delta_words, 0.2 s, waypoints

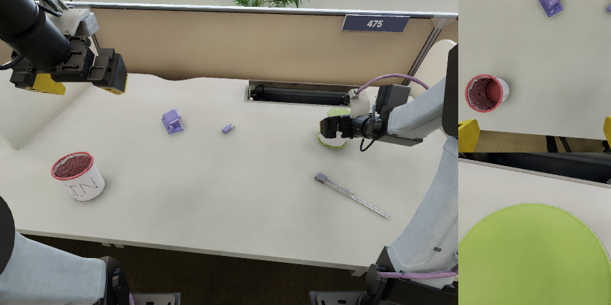R 344 434 575, -15 53 83, 98 -2 18, 94. L -243 196 361, 1 88 47, 100 -1 -1, 94. Camera 505, 0 70 72, 100 0 0

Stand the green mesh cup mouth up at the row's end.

R left 1 away 9 tipaway 1 cw 1
